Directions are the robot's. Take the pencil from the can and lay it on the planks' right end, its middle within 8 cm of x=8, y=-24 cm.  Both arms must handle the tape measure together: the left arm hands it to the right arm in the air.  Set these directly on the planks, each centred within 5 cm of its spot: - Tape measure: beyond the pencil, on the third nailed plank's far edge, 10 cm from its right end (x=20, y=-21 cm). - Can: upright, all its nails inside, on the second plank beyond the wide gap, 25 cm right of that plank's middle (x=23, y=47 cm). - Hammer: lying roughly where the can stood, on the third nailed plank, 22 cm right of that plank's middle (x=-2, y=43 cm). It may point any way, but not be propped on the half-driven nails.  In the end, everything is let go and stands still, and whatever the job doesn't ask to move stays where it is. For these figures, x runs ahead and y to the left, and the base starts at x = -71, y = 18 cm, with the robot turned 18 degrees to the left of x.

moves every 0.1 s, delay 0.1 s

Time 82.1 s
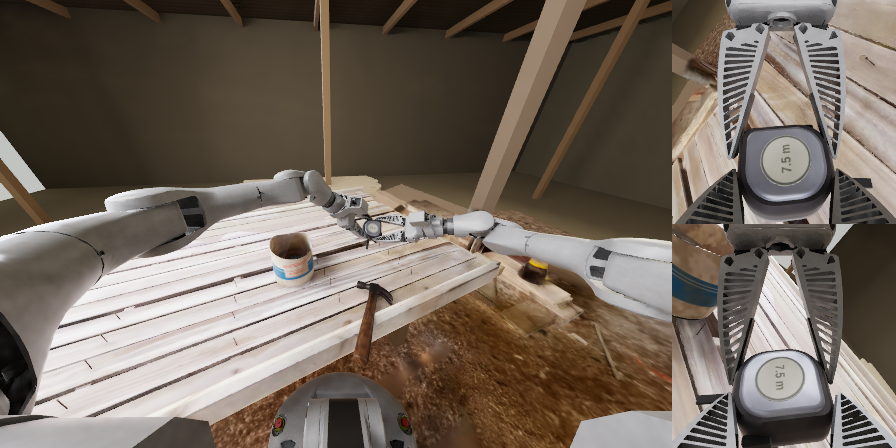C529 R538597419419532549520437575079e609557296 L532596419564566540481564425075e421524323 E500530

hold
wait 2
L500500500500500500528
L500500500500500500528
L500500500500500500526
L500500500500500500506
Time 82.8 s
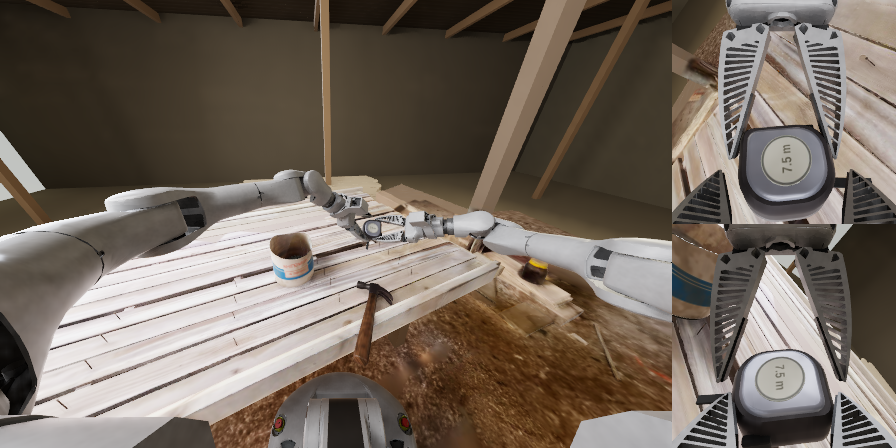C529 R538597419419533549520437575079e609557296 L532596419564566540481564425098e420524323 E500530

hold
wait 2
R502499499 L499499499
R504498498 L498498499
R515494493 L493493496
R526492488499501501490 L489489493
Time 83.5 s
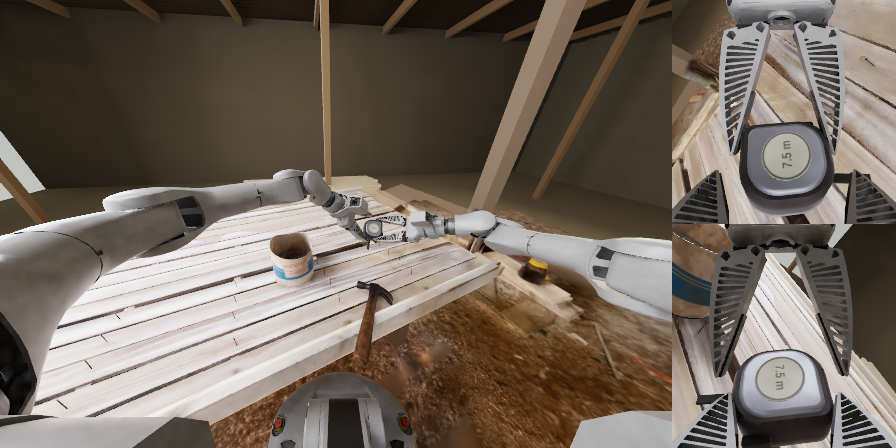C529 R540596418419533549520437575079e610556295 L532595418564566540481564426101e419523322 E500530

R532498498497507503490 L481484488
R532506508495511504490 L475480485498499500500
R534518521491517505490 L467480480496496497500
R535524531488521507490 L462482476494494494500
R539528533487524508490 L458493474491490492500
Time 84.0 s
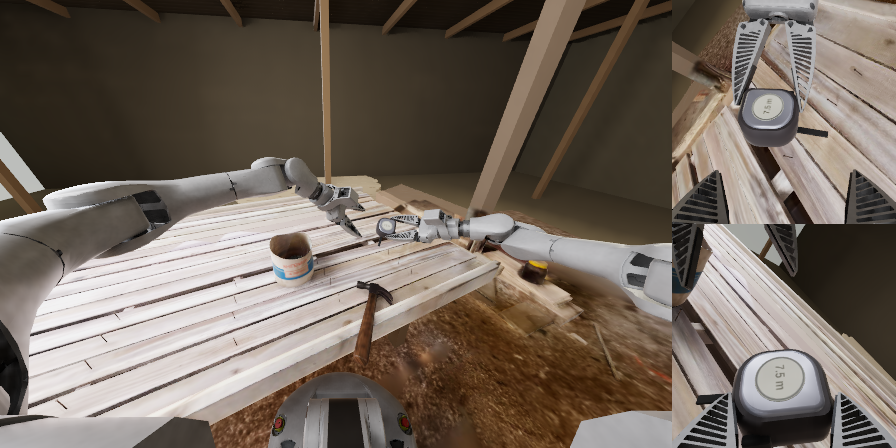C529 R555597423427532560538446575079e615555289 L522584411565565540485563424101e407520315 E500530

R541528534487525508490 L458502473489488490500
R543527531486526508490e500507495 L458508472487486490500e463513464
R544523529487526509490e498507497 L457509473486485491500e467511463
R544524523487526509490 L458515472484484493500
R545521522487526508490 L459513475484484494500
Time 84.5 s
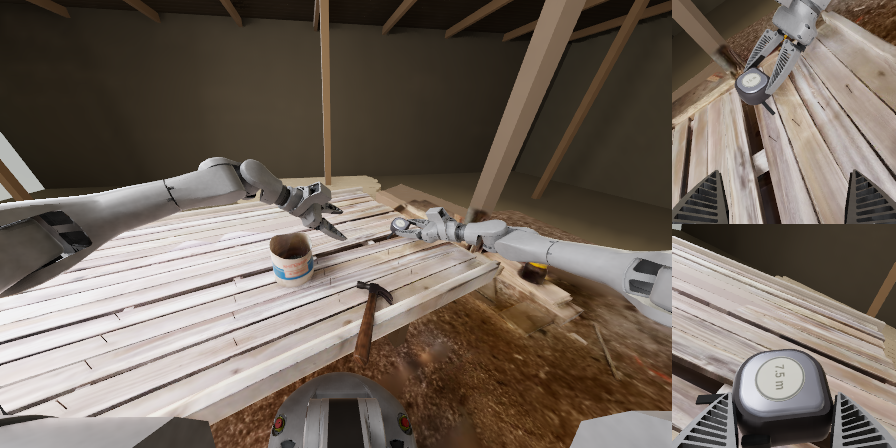C529 R577607440454538580577471557079e615557288 L503582398567561542513547413101e389522299 E500530

R546508521488526508490 L461510479485483496500
R547502520489526508490 L463509482486483497500
R545498516490525507490 L466508483487483498500
R543496513490524507490 L468508485487483498500
R537500511491520506490 L471508486487484499500
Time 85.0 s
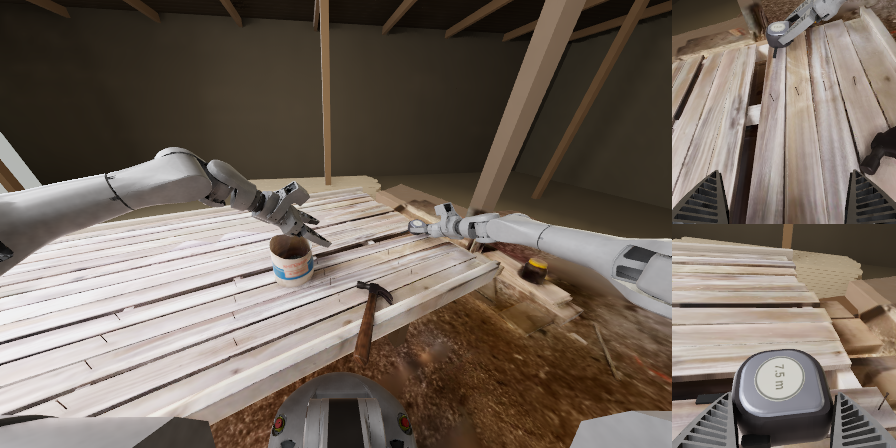C529 R602612449488552585598492519079e613555293 L486584389559566546543523413101e381519287 E500530

R531506510493516505490e480503521 L473508488488485500500e497502493
R520517509496511503490e478510518 L476505490490486501500e499504497
R512534505496507502490 L480514487488487501500
R505536502497504501490 L483510491490488500500
R501525504 L484505494492489500500
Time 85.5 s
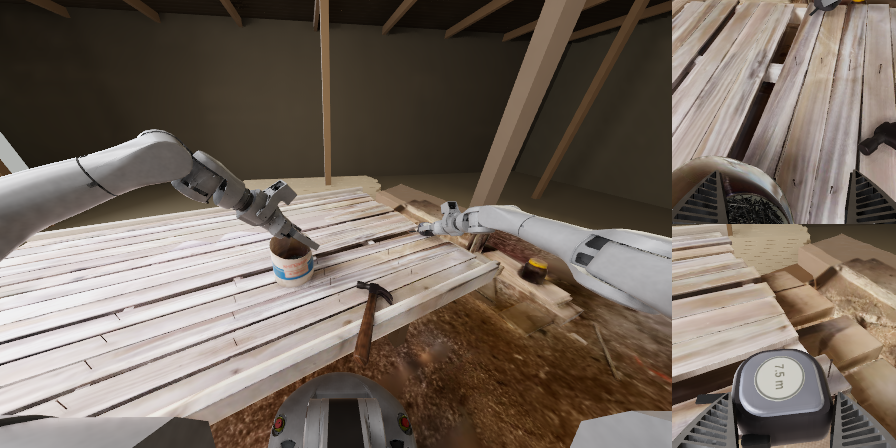C529 R614619453503559580600500497079e604556301 L474586385548574547564507424101e380519284 E500530

R498518503 L487503495494491501500
R499516501 L490502496495493501500
R499512501 L494501497496495500500
R500510500 L495502497497497500500
R500506500 L498502497
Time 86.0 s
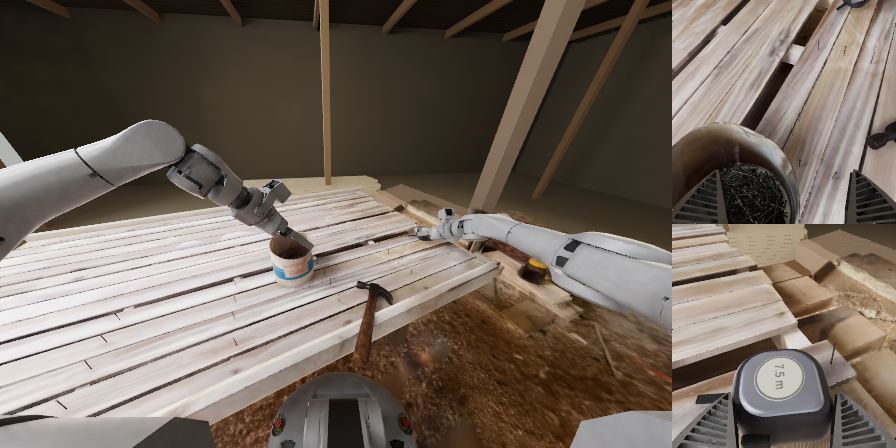C529 R614626455503560580600500496078e599559304 L468586383541578547574501433101e380518285 E500530

R500504499 L500502497e500495499
R500503499 L501502497e500495499
R500503499 L502497499
R500503499 L503500498
R500503499 L503501497
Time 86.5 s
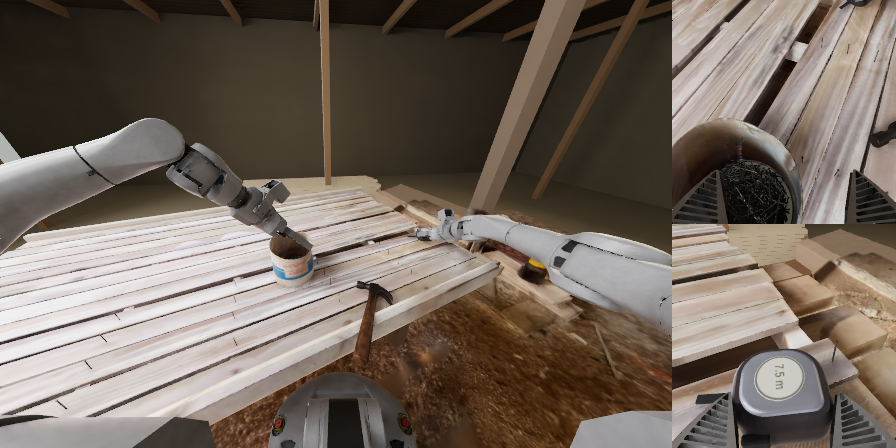C529 R614627455503560580600500496078e599559304 L467587383540579547575502434101e380516285 E500530

R501502499 L503501497
R502502500 L503501497
R502502500 L503501497
R501502500 L503501497
L502501498
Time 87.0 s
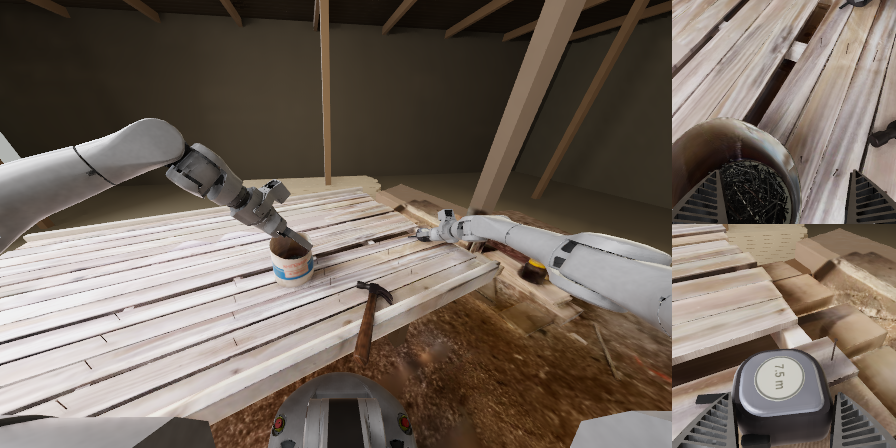C529 R614627454503560580600500496078e599559304 L467587383540579546575501434101e380516285 E500530

hold
hold
hold
hold
hold
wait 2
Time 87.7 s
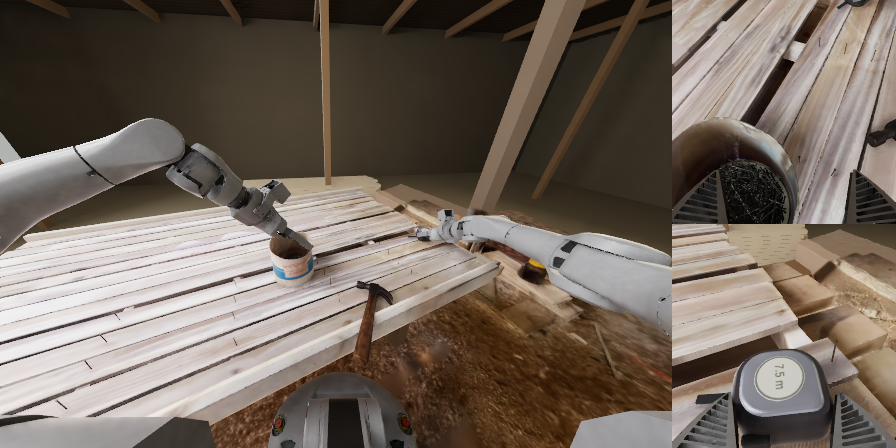C529 R614627455503559580600500496078e599560304 L468587383540579546575501433101e380516285 E500530

hold
hold
R500500500500500500530 L501509501500498500460
R500500500500500500530 L503517501500497500460
R500499498500500500520 L506530505500497500474
R500497496 L509538509499497500500
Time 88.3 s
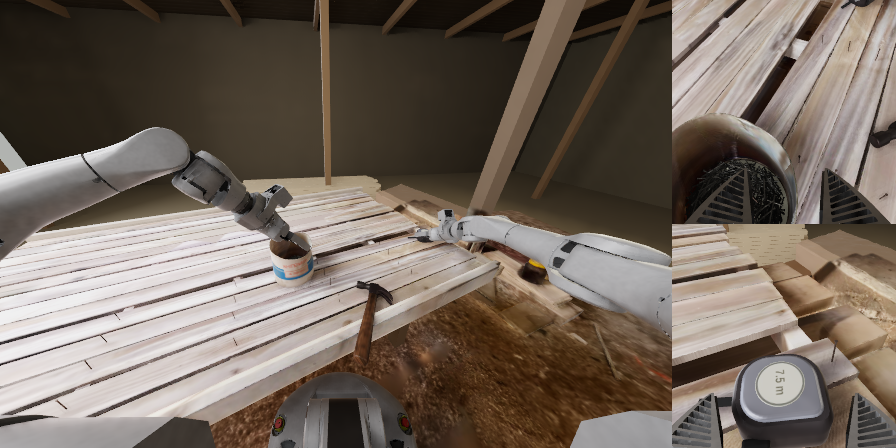C529 R614627455503559581600500497105e600559303 L469591383540579547576500435057e381518286 E500530

R501485489 L507536511
R501474482 L506528512
R503470478 L505519509
R504472477 L504514507
R504479482 L501509506
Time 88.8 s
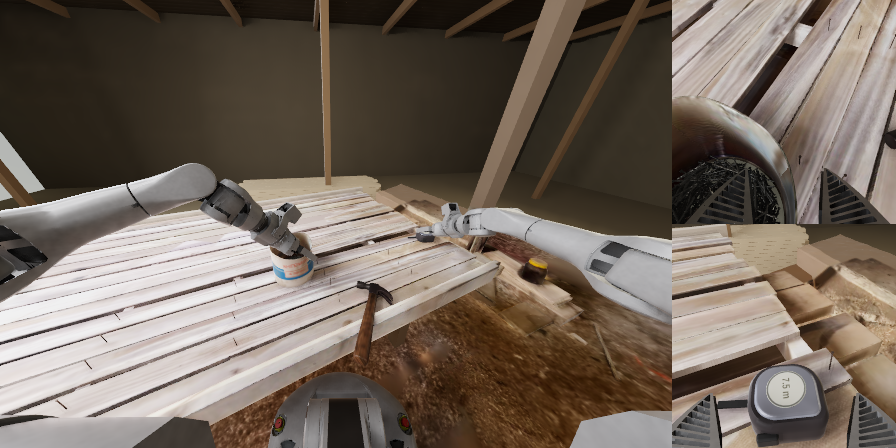C529 R613616449503559581600500497106e609557297 L473605387539579547577499437056e383524291 E500530

R504486488 L500507505
R503494493 L499504504
R502499497 L498502503
R501501498 L497501503
L497501503
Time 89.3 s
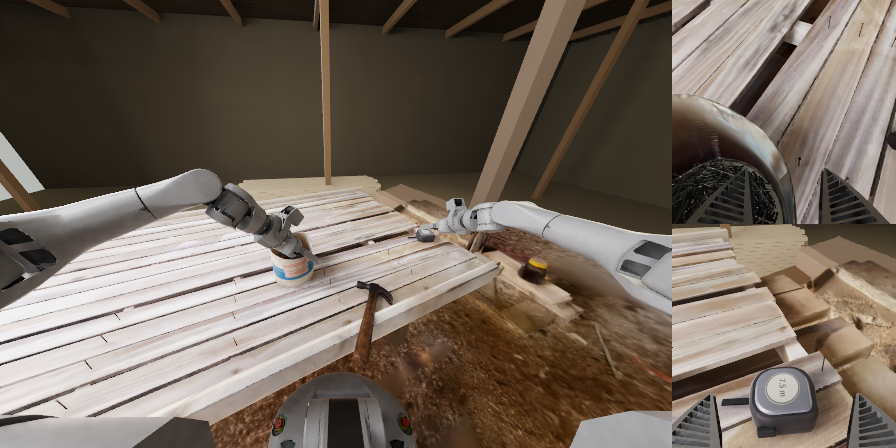C529 R614611445503559581600499497106e614554292 L474607387539579547577499437056e384526292 E500530

L497501503
L497501503
L498500502
hold
hold
hold
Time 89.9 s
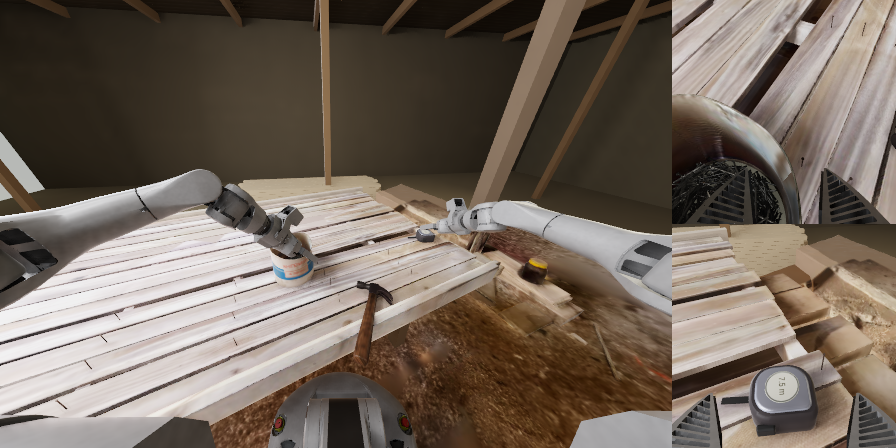C529 R614611444503559581600500496106e614554292 L474607388539579547578500437056e384526292 E500530

L499500501501500500460
L499500500501500500460
L500500499500500500463
L500500500500500500484
L501500499500500500490
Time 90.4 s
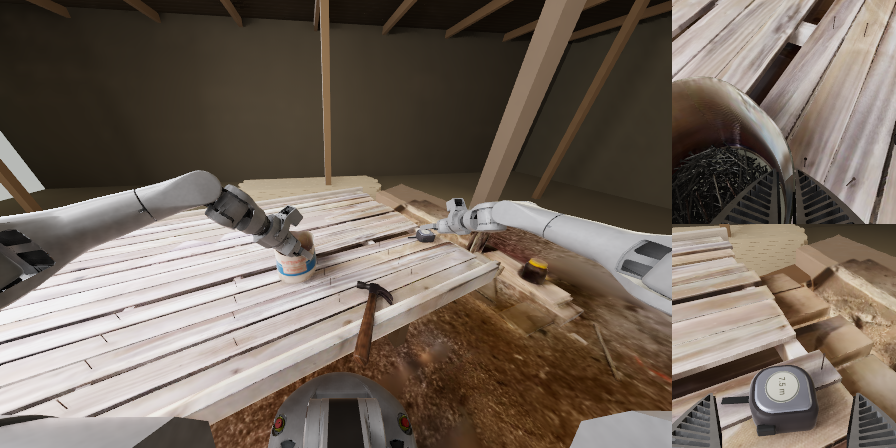C529 R614611444503559580600500496106e614554292 L473607389538579548578500437011e384526292 E500530

L501500499500500500490
L501500499499500500490
hold
hold
L500500498
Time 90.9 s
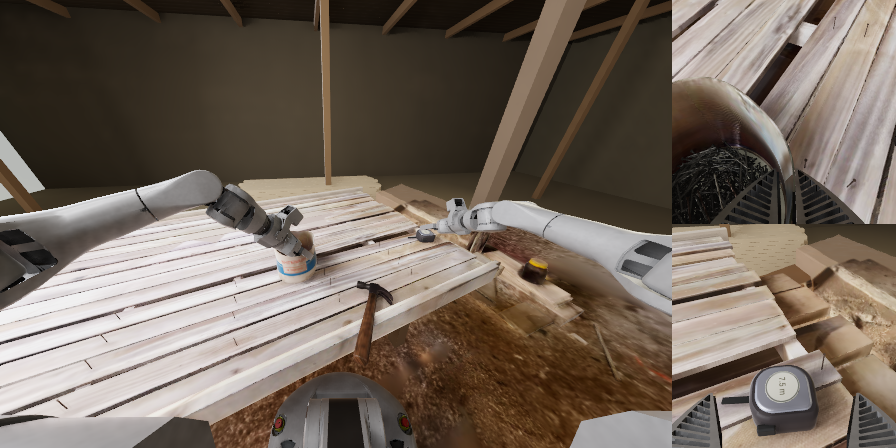C529 R614611444503559580600500496106e614554292 L474607389538579548578500437011e384526292 E500530

L500500498
L500500498
L500500498
L500500498
L501500498
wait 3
L500492499501501501490
L500484499
